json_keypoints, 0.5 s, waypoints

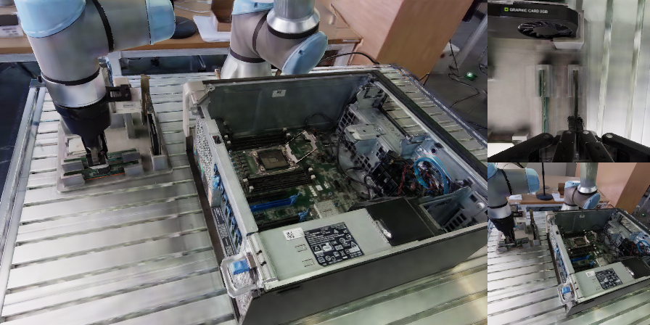R 304 -393 35, 0 1 -100, 100 7 0, 2. Camera 757 -307 504, -63 29 -72, 30 95 12
{"arm": {"points": [304.8, -393.7, 154.6, 293.4, -393.8, 34.6, 315.3, -392.3, 34.5]}}

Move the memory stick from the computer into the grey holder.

{"arm": {"points": [304.9, -393.8, 154.4, 286.3, -394.3, 34.4, 322.4, -391.9, 34.3]}}
